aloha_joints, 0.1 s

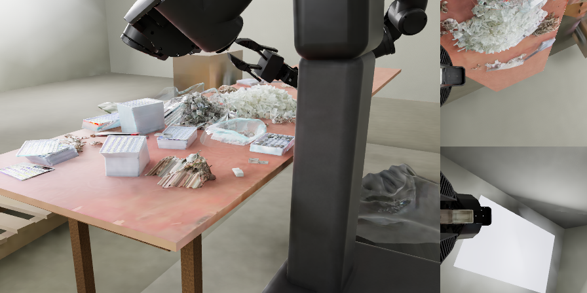R joints 30 -27 12 -107 -82 20 58, 279 -87 279, 54 72 43, 43 20 -88, 33. L joints -13 46 -34 -118 99 43 -8, 318 -41 309, 11 -98 -17, -44 -21 87, 17. Camera -284 979 391, 47 -82 -31, -87 -50 0
[-0.221, 0.797, -0.585, -2.067, 1.729, 0.752, -0.135, 0.18, 0.517, -0.470, 0.202, -1.862, -1.438, 0.356, 1.010, 0.35]

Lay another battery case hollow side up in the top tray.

[-0.220, 0.797, -0.584, -2.067, 1.729, 0.753, -0.135, 0.12, 0.500, -0.465, 0.205, -1.868, -1.444, 0.364, 0.988, 0.36]
